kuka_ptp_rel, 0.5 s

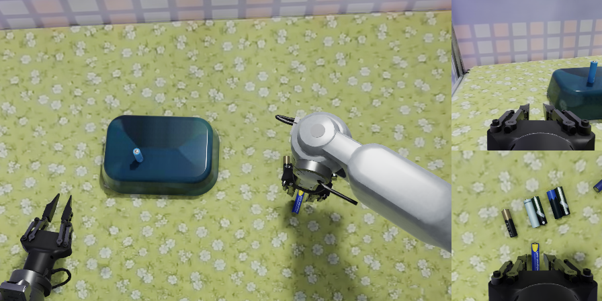R joints -7 43 -51 89 150 -20 72, 435 -215 28, -2 1 -100, -39 -92 0, 30. L joints 85 -54 -18 -100 -26 -1 -5, 452 247 71, 92 -21 -34, -22 -97 0, 25. Camera 150 -45 1223, 31 -2 -95, -7 -100 0

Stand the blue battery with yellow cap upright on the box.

R: PTP_REL {A1 -0.55, A2 0.62, A3 -0.22, A4 -1.15, A5 -0.75, A6 -0.18, A7 -0.91}
R: GRIP(29.9)
L: GRIP(24.8)
